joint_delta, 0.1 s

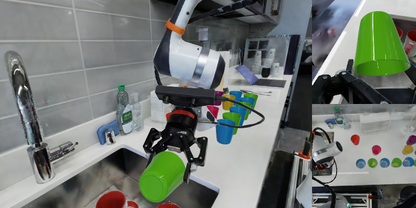R joints 22 6 -14 -155 72 112 19, 286 244 122, -27 84 -47, 95 31 1, 78. Camera 103 470 375, 63 -71 -31, -75 -66 -4

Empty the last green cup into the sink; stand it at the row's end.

R499490493502474526536459
